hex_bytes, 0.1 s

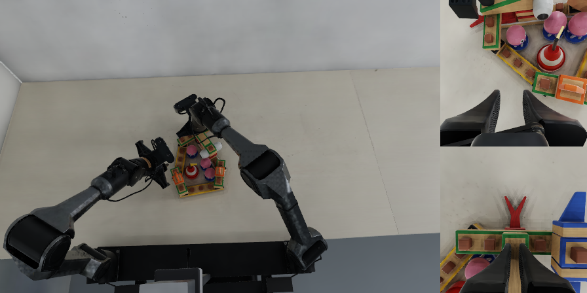R -77 931 473, -14 97 22, 83 0 55, 10. L -185 895 332, 24 86 44, 54 26 -80, 26. Camera 1013, 1 92 40, 100 -1 0

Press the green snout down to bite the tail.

7D17FD8367FD7D67FEE6E800800800800800800BAB
